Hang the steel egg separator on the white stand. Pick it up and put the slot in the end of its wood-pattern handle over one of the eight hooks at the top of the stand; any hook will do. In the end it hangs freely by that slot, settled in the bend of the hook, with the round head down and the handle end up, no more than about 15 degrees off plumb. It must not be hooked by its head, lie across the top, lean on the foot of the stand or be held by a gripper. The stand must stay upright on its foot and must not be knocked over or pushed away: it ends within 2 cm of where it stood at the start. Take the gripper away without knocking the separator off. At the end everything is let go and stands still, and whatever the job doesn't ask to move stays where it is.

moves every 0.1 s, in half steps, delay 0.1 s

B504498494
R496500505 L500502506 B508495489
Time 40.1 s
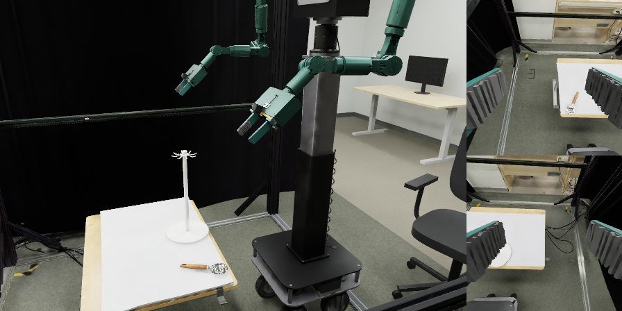C520 R427580717432569475463498593080e542528765 L509577501430566474463498593080e628528544 E500563

R496500505 L500502506 B512493484
R499498504 L498502506 B515491483
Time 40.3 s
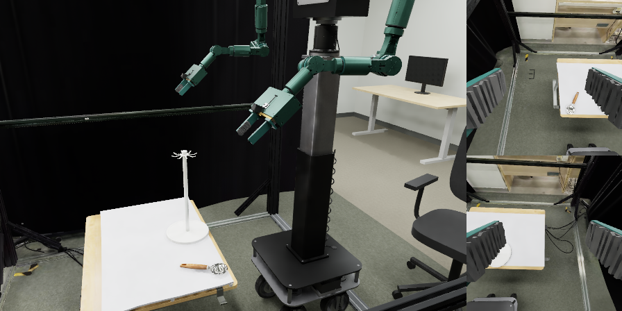C520 R427580718432569475463498593080e542528765 L508577501430566474464498593080e627528544 E500563

R498498506 L498502506 B516490481
R498500506 L499502504 B516490481
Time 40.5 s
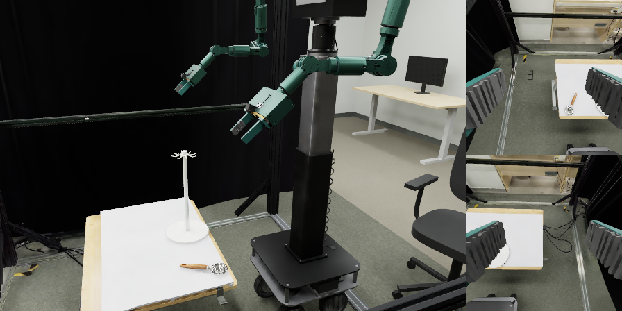C520 R425580722431569477465498594080e542528767 L501577503429566476466498594080e622528544 E500563

B516489481
B516490481
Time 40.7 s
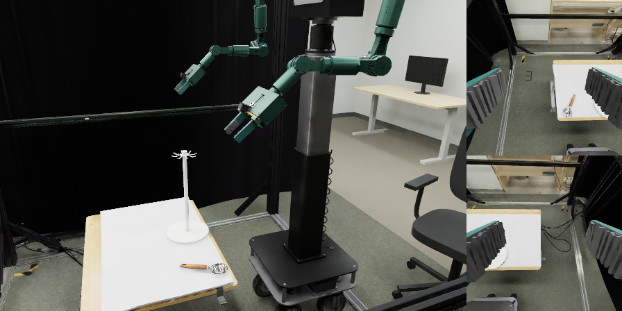C520 R424580724431569478467498594080e542528768 L497577505429566477467498594080e618528544 E500563

B516490481
B516490481
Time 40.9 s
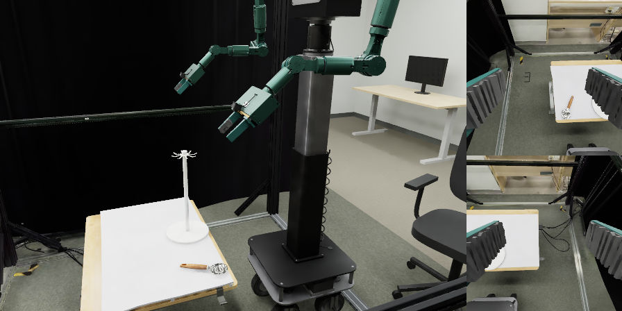C520 R423580728431569479469498595080e541528769 L492577507429566478469498595080e614528544 E500563

B516490481
B516490480
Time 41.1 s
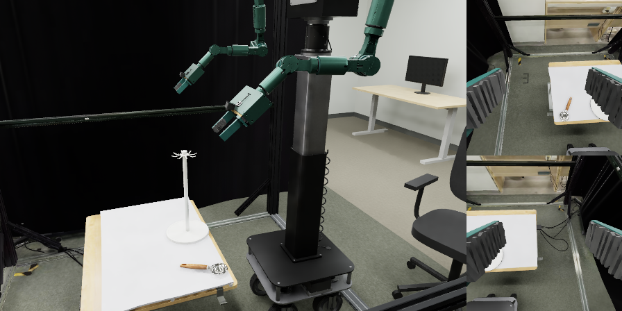C520 R422580732430569480470498595080e541528771 L487577510428566479471498596080e609528544 E500563

B516490480
B516490480
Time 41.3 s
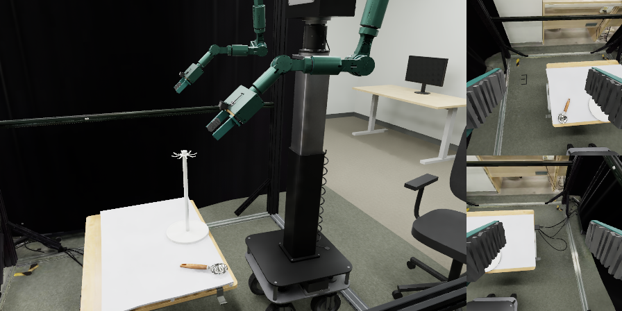C520 R421580735430569481472498596080e541528772 L482577512428566481473498596080e605528544 E500563

B516490481
B516490481
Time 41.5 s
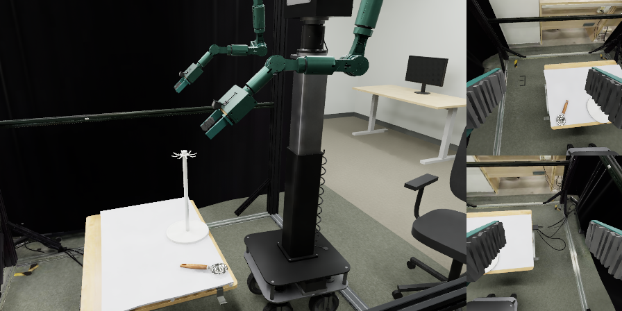C520 R420580739430569483474498597080e541528774 L477577515427566482474498597080e600528544 E500563

B517490481
B517490481
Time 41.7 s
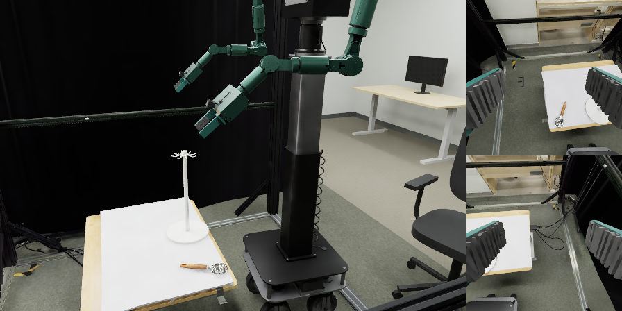C520 R420580743429569484476498597080e540528775 L472577517427566483476498597080e596528545 E500563

B517490481
B516490481
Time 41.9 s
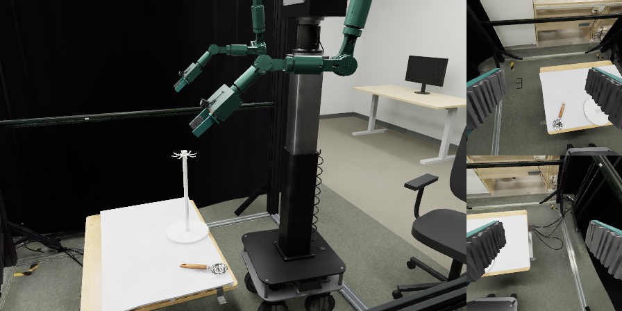C520 R419580746429569485478498597080e540528776 L467577520427566485478498598080e591528545 E500563

B516490481
B516490480
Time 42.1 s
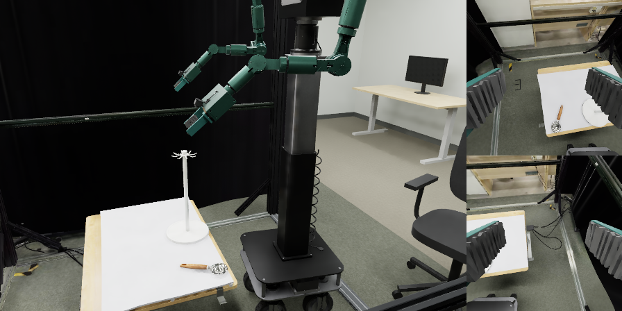C520 R418580750429569487479498598080e540528778 L462577523427566486480498598080e587528545 E500563

B516490480
B516490481
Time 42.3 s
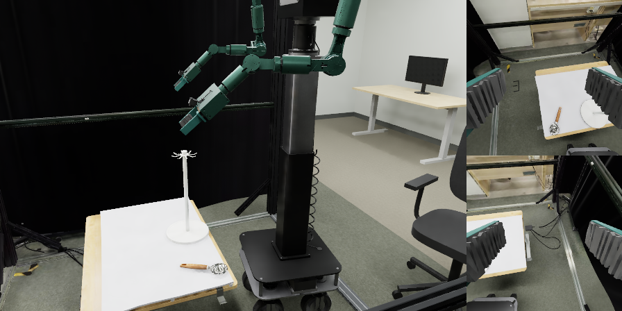C520 R417580754429569488481498598080e540528779 L457577526426566488482498598080e582528546 E500563

B516490481
B516490481
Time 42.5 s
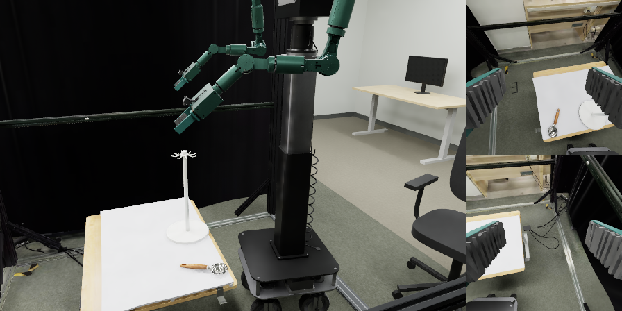C520 R417580759428569490483498599080e540528781 L451577530426566489484498599080e577528547 E500563

B516490481
B516490480
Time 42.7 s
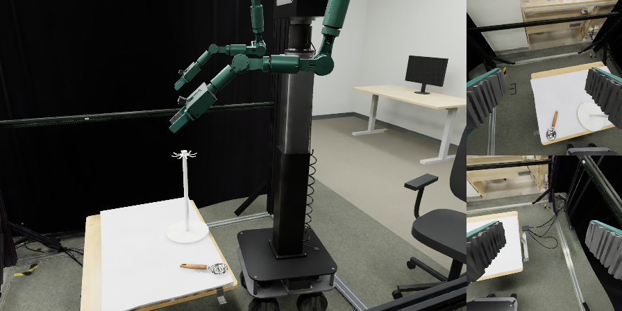C520 R416580762428569491485498599080e540528783 L447577533426566491486498599080e573528548 E500563

B516490480
B516490480
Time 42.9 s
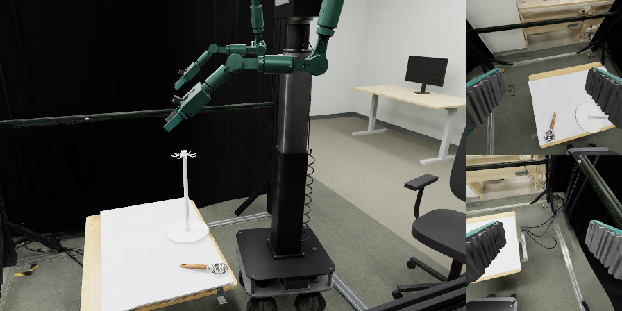C520 R416580765428569492487498599080e540528784 L443577535426566492487498599080e569528548 E500563

B516490481
B516490481
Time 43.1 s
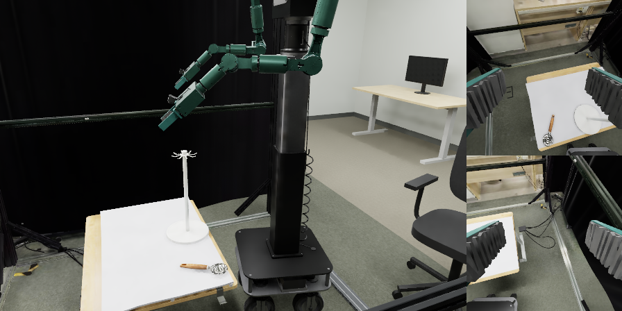C520 R416580769428569493489498599080e540528785 L438577539426566493489498599080e565528549 E500563

B516490481
B516490481
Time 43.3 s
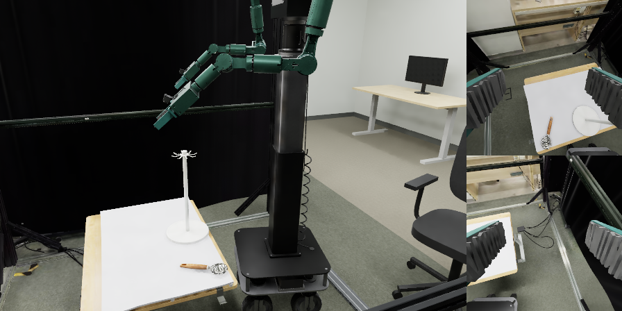C520 R416580773428569495490498600080e540528787 L434577542426566494491498600080e560528550 E500563

B517490481
B517490481
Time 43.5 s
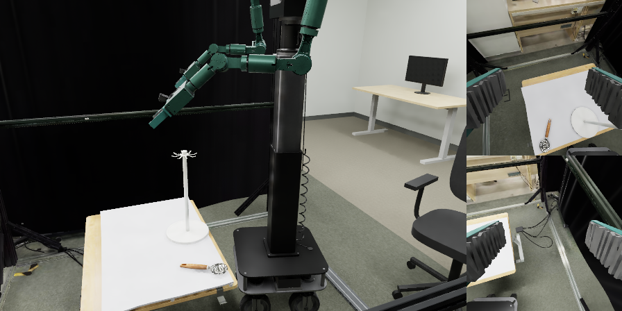C520 R416580777428569496493498600080e540528788 L428577547425566496493498600080e555528552 E500563

B517490481
B516490481
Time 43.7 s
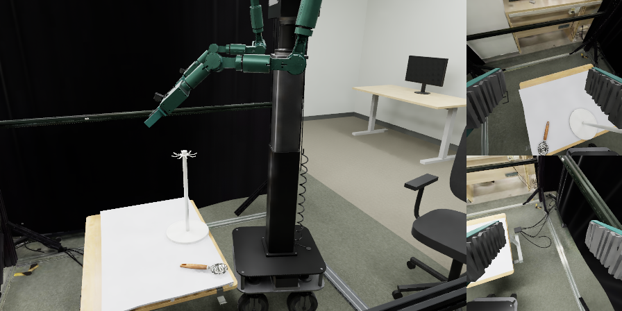C520 R415580781428569498495498600080e540528790 L424577550425566498495498600080e551528553 E500563

B516490480
B516490480
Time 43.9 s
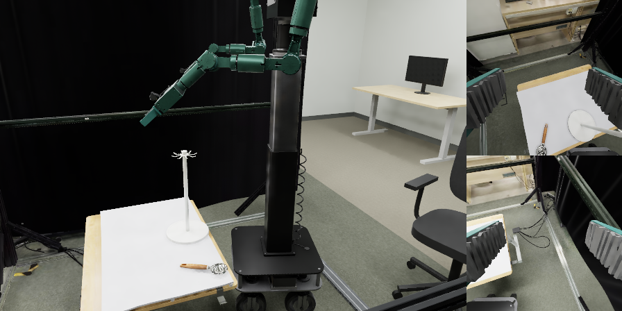C520 R415580785428569499496498600080e540528791 L420577554425566499497498600080e546528554 E500563

B512493486
B508495491
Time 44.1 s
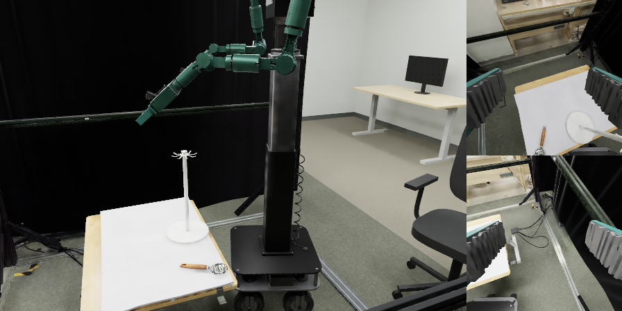C520 R415580789428569500498498600080e540528793 L415577557425566500499498600080e543528556 E500563

hold
hold
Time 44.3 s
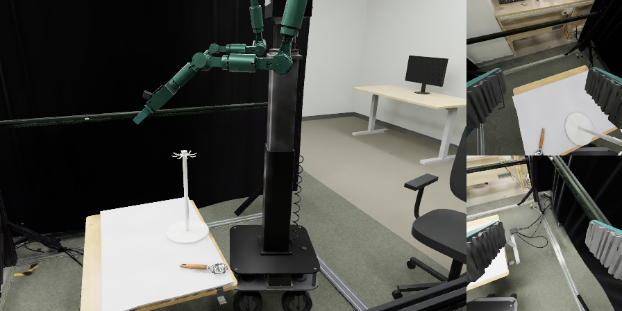C520 R416580790428569501499498600080e541528793 L414577559425566501500498600080e541528556 E500563

hold
hold
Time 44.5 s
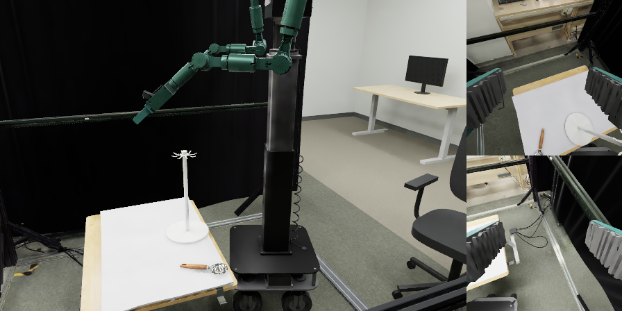C520 R416580790428569501499498600080e541528793 L414577559425566501500498600080e541528556 E500563

hold
R500510500500500504500 L504512500500500496468
R500520498500500508500 L508524500500500492468
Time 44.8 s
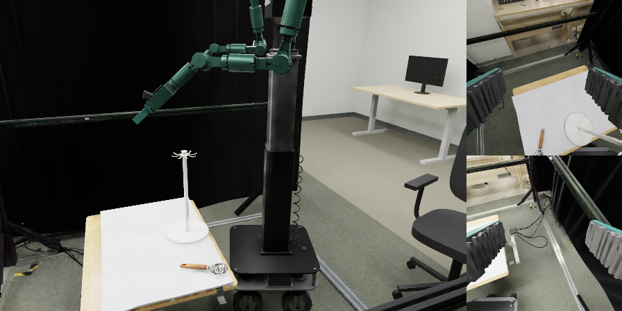C520 R415580791426567502500497600080e541528793 L414578559426567501500498600072e540528556 E500563

R502524500500500508500 L510528500500500490477
R500522500500500508500 L508526500500500490488
